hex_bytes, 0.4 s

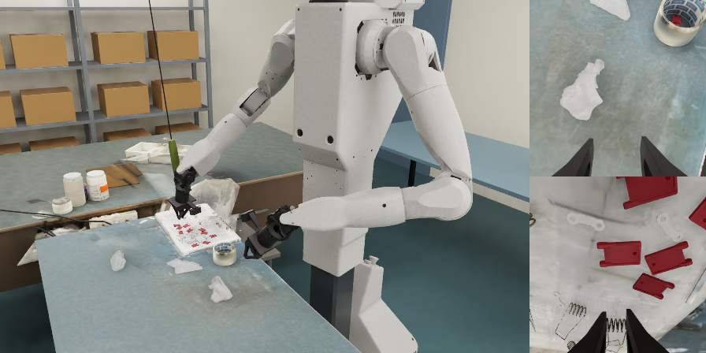R -358 835 1797, -17 96 22, -69 4 -72, 15. L -45 722 1282, -52 75 42, 64 1 77, 34. Base. Head -55 55. Camera 882, 0 34 94, 100 0 0

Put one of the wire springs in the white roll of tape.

8B58944957C88B17ECFFF8008008008008008009E1800800800800800
